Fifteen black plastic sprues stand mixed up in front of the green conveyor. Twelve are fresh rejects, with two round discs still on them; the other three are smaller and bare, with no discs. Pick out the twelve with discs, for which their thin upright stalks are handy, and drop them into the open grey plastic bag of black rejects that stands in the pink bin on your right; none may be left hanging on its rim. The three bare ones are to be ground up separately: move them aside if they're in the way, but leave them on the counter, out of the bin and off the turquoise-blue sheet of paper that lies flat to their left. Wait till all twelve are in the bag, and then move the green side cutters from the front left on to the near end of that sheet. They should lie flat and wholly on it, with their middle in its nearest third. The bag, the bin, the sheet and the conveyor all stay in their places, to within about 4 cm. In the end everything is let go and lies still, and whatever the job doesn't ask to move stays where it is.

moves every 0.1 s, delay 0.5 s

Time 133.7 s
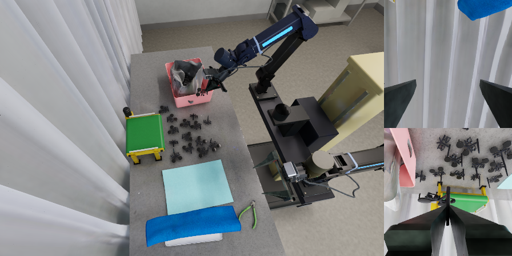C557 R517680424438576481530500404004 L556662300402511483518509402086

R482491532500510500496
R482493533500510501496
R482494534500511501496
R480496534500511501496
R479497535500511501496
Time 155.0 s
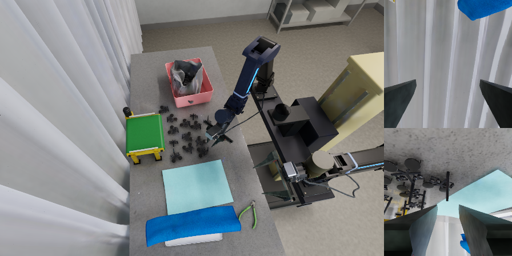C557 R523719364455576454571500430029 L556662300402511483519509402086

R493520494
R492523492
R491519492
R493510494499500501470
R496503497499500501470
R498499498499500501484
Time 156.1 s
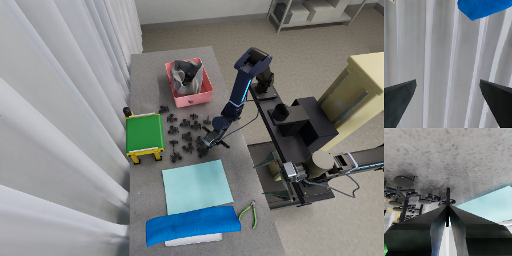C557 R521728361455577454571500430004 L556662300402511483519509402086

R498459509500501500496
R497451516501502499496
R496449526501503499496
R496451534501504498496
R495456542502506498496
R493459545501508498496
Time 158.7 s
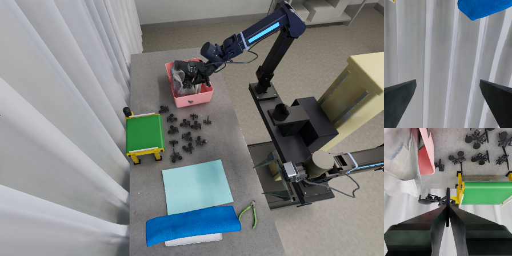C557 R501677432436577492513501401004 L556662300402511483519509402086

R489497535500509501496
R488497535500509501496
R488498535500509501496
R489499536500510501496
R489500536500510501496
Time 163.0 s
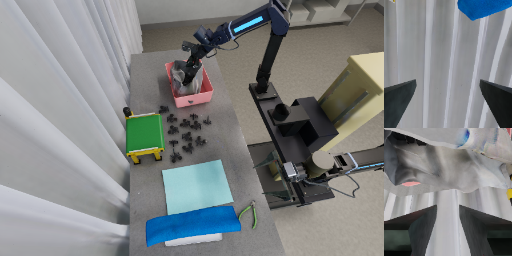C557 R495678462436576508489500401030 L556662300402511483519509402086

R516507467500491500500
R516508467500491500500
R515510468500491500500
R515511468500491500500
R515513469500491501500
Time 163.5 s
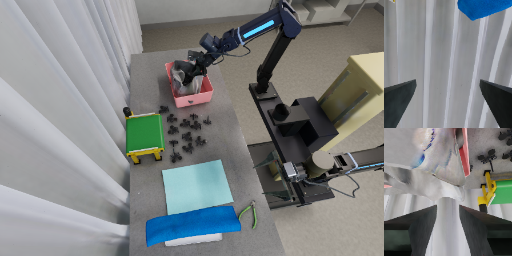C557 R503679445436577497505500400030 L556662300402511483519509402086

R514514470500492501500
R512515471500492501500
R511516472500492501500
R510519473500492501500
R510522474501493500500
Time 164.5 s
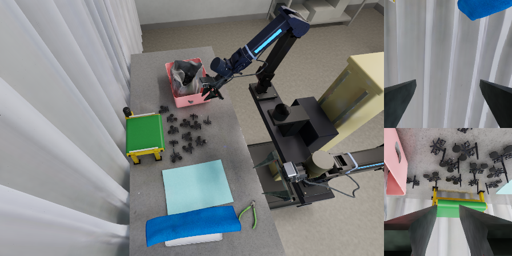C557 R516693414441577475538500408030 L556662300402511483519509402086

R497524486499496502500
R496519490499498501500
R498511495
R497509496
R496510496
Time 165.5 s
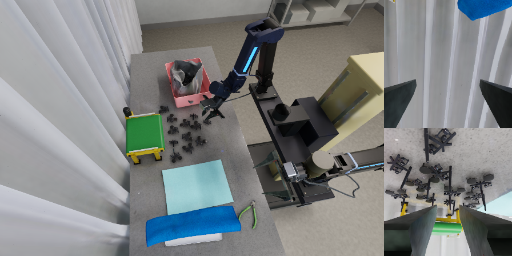C557 R516714400445577466552500415030 L556662300402511483519509402086

R498508500
R499506501
R500503501
R500501502
R501502502
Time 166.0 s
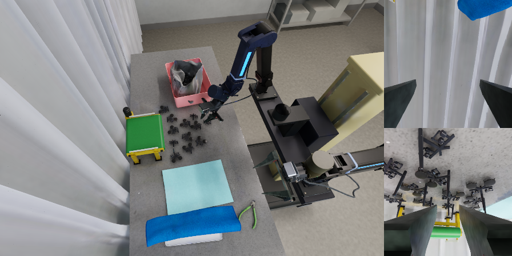C557 R515718399445577466553500415030 L556662300402511483519509402086

R501502502
R501502502
R501502502
R501501502
hold
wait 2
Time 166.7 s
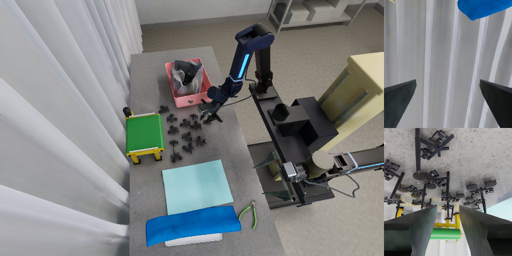C557 R515719399445576466552499415030 L556662300402511483519509402086

hold
R496510498
R492519495
R490522494
R489519493
R493511495500499502469
R496503497500499502469
R498499498500499501483
hold
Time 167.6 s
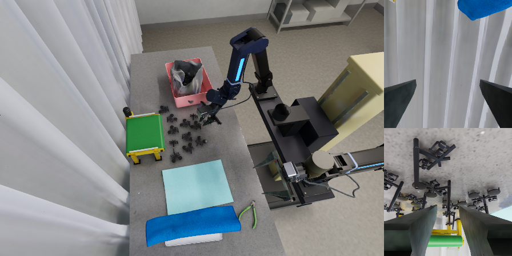C557 R513725398446578467552499414030 L556662300402511483519509402086

hold
hold
R503489501
R506477502
R506460507500501501496
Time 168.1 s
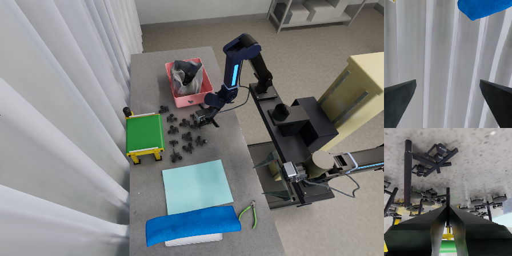C557 R511728397445577467552500414004 L556662300402511483519509402086

R508452512500503500496
R506447519500505499496
R505447523501506497496
R503447527501509497496
R501448529501510497496
R498451535501512497496
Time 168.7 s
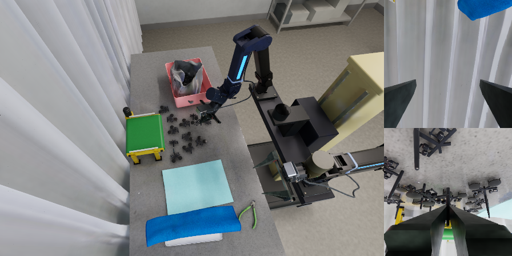C557 R513714399443575467551500414004 L556662300402511483519509402086

R495453540500512498496
R494463542500512498496
R493470541500511498496
R494480537500510499496
R493485535500510500496
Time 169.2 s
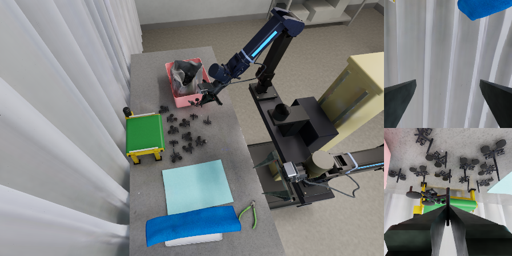C557 R511687411439575475538500408004 L556662300402511483519509402086

R493490534499510500496
R491492535499510501496
R492497535499510500496
R491499535500510501496
R491501535500510501496
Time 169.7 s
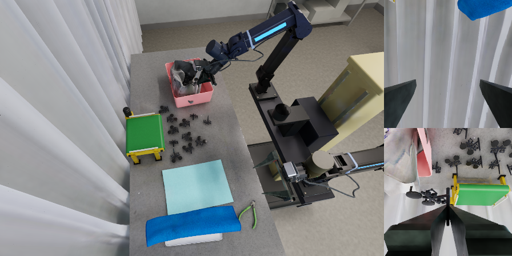C557 R508675431437577489518501402004 L556662300402511483519509402086

R491501536500511502496
R490502536500511502496
R491503533500510502496
R493501523500507502496
R494500519500504502496
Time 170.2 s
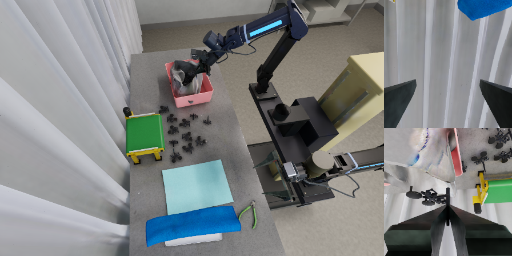C557 R505675449437578500500500400004 L556662300402511483519509402086

R493500518
R494501516
R494499511500500502496
R495498509
R495498507
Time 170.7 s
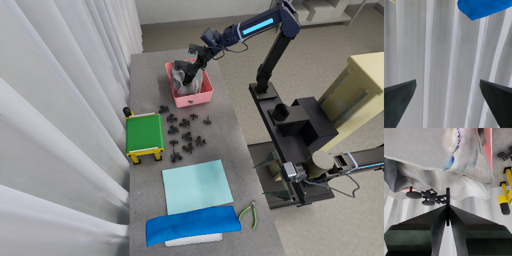C557 R503678462438578509486501401004 L556662300402511483519509402086

R496498507
R495498506
R495498507
R495499506
R496497504
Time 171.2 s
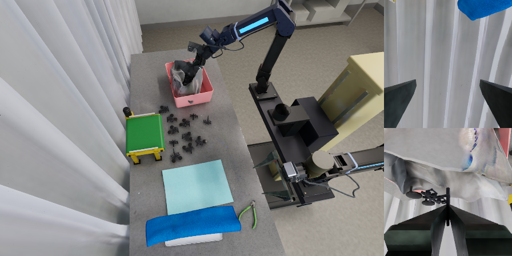C557 R502680468438577510484500401004 L556662300402511483519509402086

R496496501
R497496500
R497496500
R497496500
R497496500
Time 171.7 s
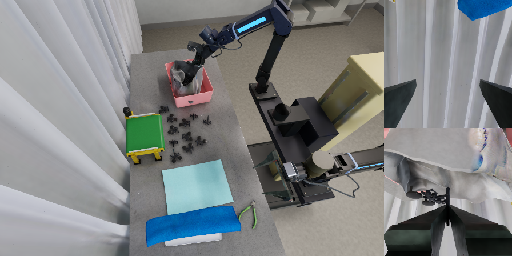C557 R501681471438577510484500401004 L556662300402511483519509402086

R498497500
R499498500
hold
hold
R499498500500500500527
R499497500500500500527
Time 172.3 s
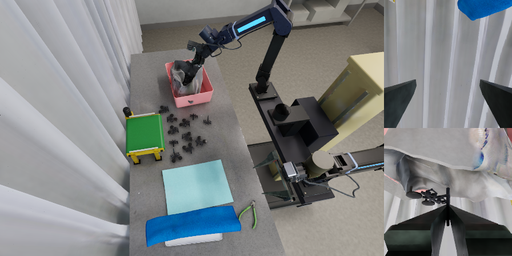C557 R501680471437577510485500401004 L556662300402511483519509402086

R501498490500499500519
R504501479
R505502469500496499500
R505503465500494499500
R505503463500493499500
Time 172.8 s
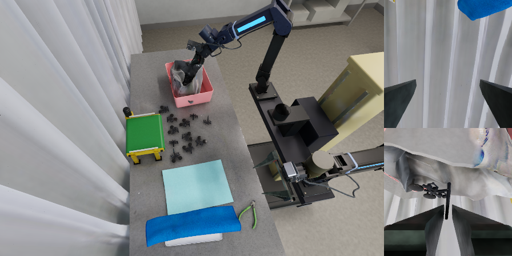C557 R500679471436576510485500401027 L556662300402511483519509402086

R506504463500493499500
R506504464500493499500
R506504465500493500500
R506505465500493500500
R506506464500493500500
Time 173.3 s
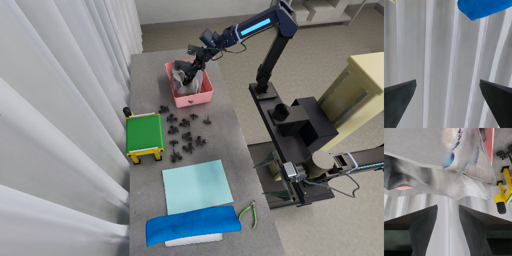C557 R501679456435576503495500400029 L556662300402511483519509402086

R505506464500493499500
R505506465500493500500
R505508466501493500500
R506509465501493500500
R505510465500494500500
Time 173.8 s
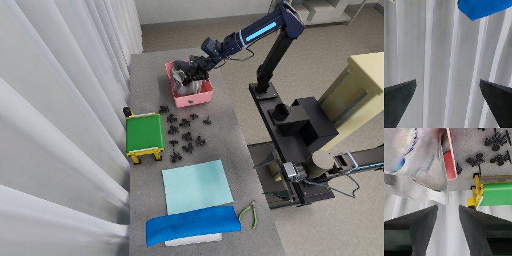C557 R503681438436576493511500401029 L556662300402511483519509402086

R506512466500494499500
R506513467501494499500
R505513467501493499500
R505515467501493500500
R505515468500493500500
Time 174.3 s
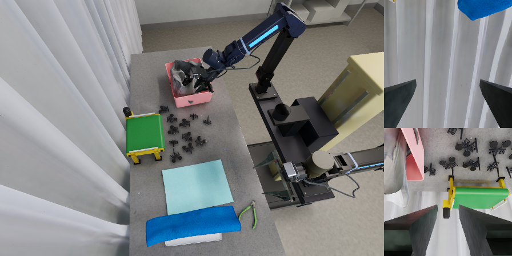C557 R505684420437576483525500403029 L556662300402511483519509402086

R505517468500493500500
R505518468500494500500
R505520469501493500500
R504521470501493500500
R503522472501493500500
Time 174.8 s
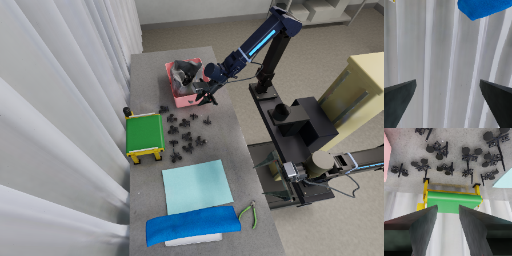C557 R508689402441576474539500408029 L556662300402511483519509402086

R502522472500493501500
R502524473500493501500
R501526474500492501500
R500517484500495501500
R500515488
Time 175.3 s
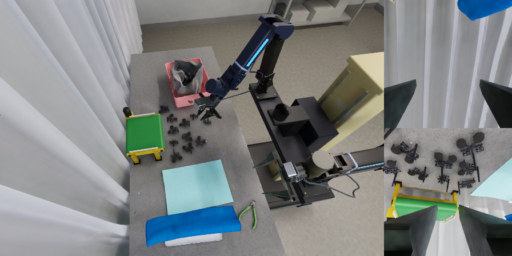C557 R510699387446577467552499414029 L556662300402511483519509402086

R499516489500499500500
R500519490
R500515493
R499512495
R499511497
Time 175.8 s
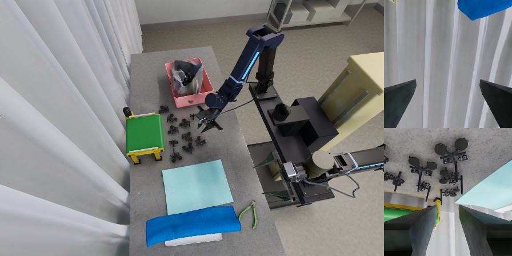C557 R510708377448576461559500420029 L556662300402511483519509402086

R498511499
R499510499
R499510500
R499510500
R499510500
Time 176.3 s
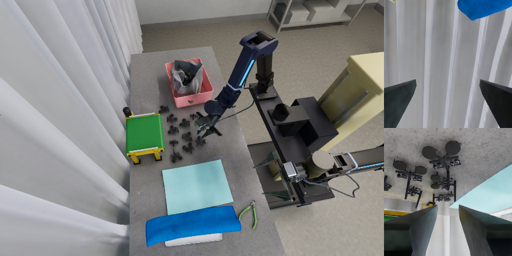C557 R510714373449576460561499421029 L556662300402511483519509402086

R500507500
R501505501
R501504502
R501504503
R501503503
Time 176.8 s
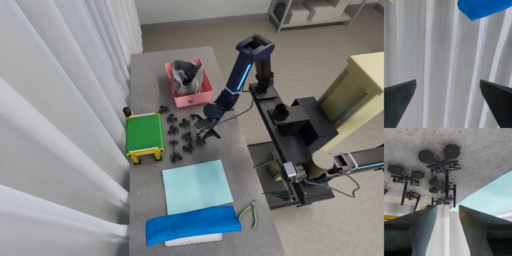C557 R509718372449576460561499421029 L556662300402511483519509402086

R501503503
R501503502
R501503502
R501502501
hold
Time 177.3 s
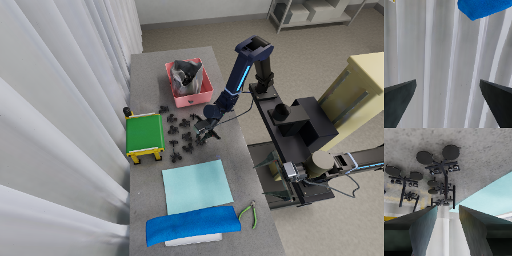C557 R509718371449576460561499421029 L556662300402511483519509402086

hold
R497510498501499500500
R494520495
R492523493
R490519492
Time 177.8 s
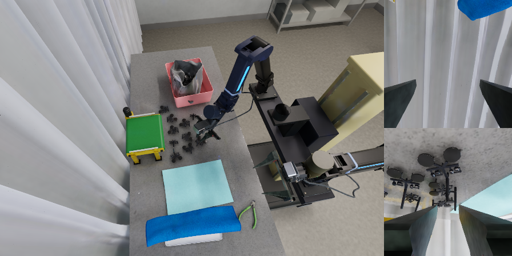C557 R509719372449576461560499420029 L556662300402511483519509402086

R492509494499500502470
R496502497499500502470
R498498498499499502484
R499499499
hold
hold
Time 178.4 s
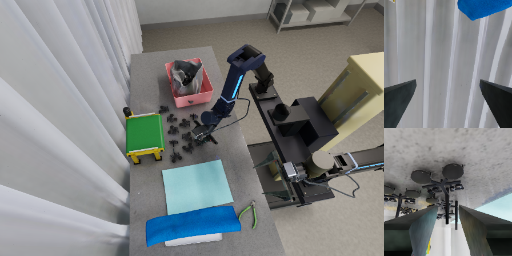C557 R507729370450578462560500420016 L556662300402511483519509402086

R499488501
R499476502
R497458508500501500496
R497450514500502500496
R495447525501504499496
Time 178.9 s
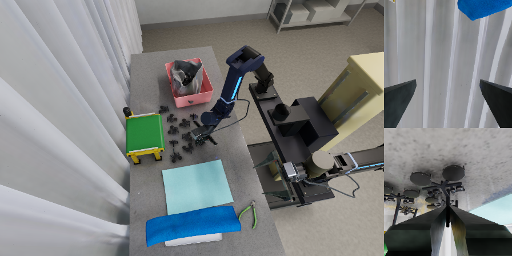C557 R506728369448576461560500420004 L556662300402511483519509402086

R494448532501505498496
R494453539501506498496
R493455542501507498496
R491461543500508499496
R491464542500508499496
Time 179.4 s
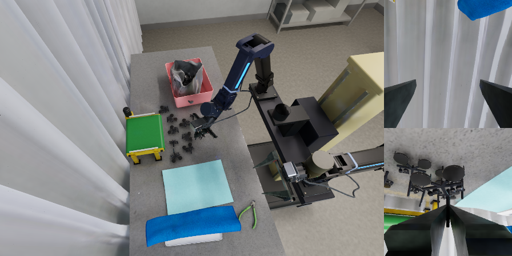C557 R504709374446575463557501418004 L556662300402511483519509402086

R492472537500508499496
R493476532500508500496
R493480531500508500496
R492480532499508500496
R491480533499509500496
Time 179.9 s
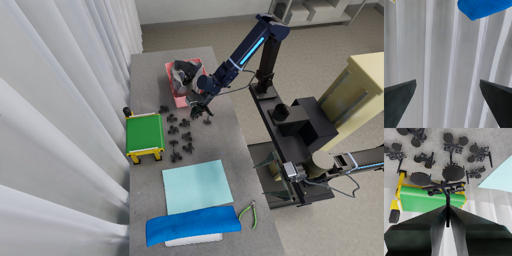C557 R499689395443577471545500411004 L556662300402511483519509402086

R491482532499508500496
R491483533500508501496
R491484534500508501496
R490485534500509501496
R490487534499509501496
